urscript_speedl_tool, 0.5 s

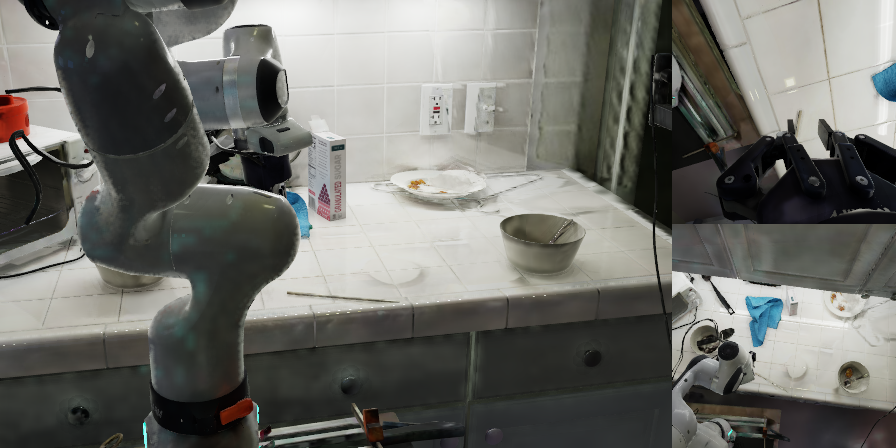R -94 490 1153, 10 99 -1, 8 0 100, 36. Camera 572, 0 36 93, 100 1 0

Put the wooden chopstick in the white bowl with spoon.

speedl(in_tool([-0.048, -0.008, 0.027, 0.02, 0.08, 0.10]), a=5)
rq_move(151)
